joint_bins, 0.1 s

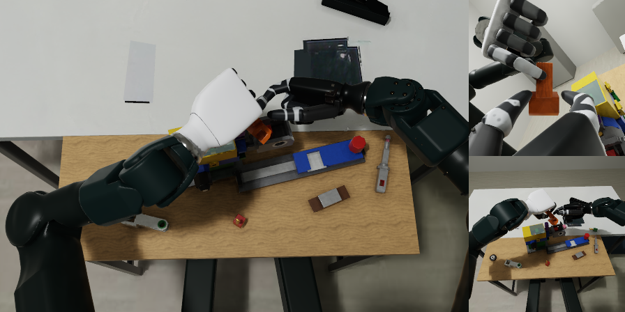R joints -76 -40 70 28 74 23 32, 492 -8 259, -40 92 5, 68 33 -66, 33, tips 8 70 188, 24 122 187, 7 87 132, -14 98 127, -34 112 121. L joints -70 29 -38 -21 50 8 -55, 481 22 268, 33 -32 -89, 67 -59 46, 14, tips 12 106 179, 1 131 194, 15 94 146, 37 102 140, 57 114 131. Camera 180 39 1017, 29 0 -96, 1 -100 0

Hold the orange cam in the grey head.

128 128 128 128 128 128 128 104 128 128 128 128 128 128 128 128 128 128 128 128 128 128 128 128 128 128 128 128 128 128 0 128 128 128 128 128 128 128 128 128 128 128 128 128 128 128
